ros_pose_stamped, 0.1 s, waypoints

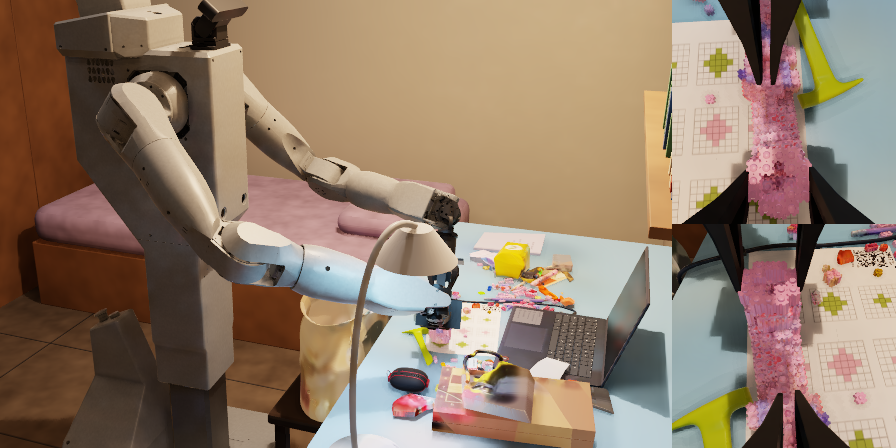R 672 -8 51, -7 81 -59, 100 9 1, 7. L 653 72 77, 4 -53 -85, -100 -10 1, 35. Base. Camera 944 -1680 905, -29 89 -34, 95 31 0
right_pose: {position: {x: 0.6717, y: -0.0083, z: 0.0506}, orientation: {x: -0.599, y: -0.659, z: -0.309, w: 0.333}}
right_gripper: {position: 0.0074}
left_pose: {position: {x: 0.6531, y: 0.0723, z: 0.0775}, orientation: {x: 0.712, y: -0.646, z: 0.201, w: 0.188}}
left_gripper: {position: 0.0352}
base: {forward: 0.0000, left: 0.0000, turn_left: 0.000}

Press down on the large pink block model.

right_pose: {position: {x: 0.6717, y: -0.0084, z: 0.0506}, orientation: {x: -0.597, y: -0.659, z: -0.312, w: 0.335}}
right_gripper: {position: 0.0065}
left_pose: {position: {x: 0.6535, y: 0.0711, z: 0.0718}, orientation: {x: 0.708, y: -0.650, z: 0.200, w: 0.190}}
left_gripper: {position: 0.0293}
